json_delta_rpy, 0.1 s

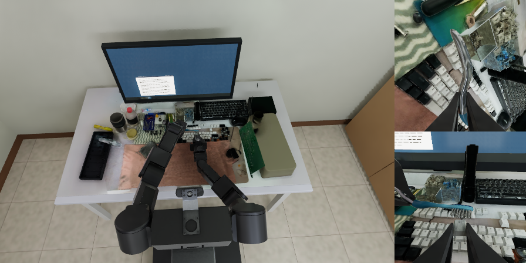R 607 -39 72, 99 9 -13, 9 -100 0, 16. L 654 53 88, 55 -14 -82, 70 -46 55, 10. Camera -165 -21 1294, 55 -2 -84, -5 -100 -1

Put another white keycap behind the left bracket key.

{"right": {"position": {"x": -0.5, "y": -0.9, "z": -2.5}, "rotation": {"roll": -0.5, "pitch": 0.5, "yaw": 0.0}, "grip": 0.11}, "left": {"position": {"x": 4.2, "y": 1.9, "z": 3.0}, "grip": 0.00}}
